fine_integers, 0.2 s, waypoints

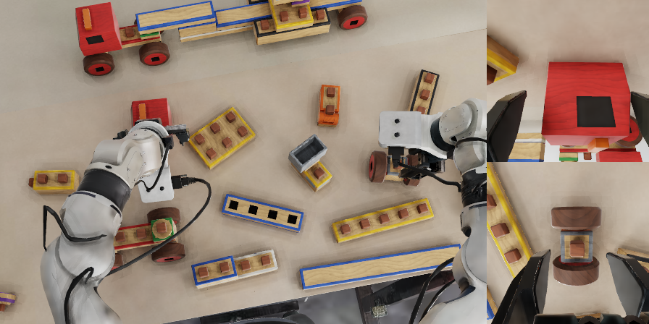R 333 -258 73, 4 26 -97, 98 -18 -1, 46. L 426 124 38, 47 -1 -88, 0 100 -1, 80. Camera 70 17 929, 31 -3 -95, -10 -100 0
33321,-25834,7301,-22711,-18848,-2881,4640,42617,12414,3762,18,26478,-195,8022

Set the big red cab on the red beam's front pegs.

33319,-25835,7273,-22669,-18830,-2800,4724,43275,13148,2450,-12,26424,15,8020
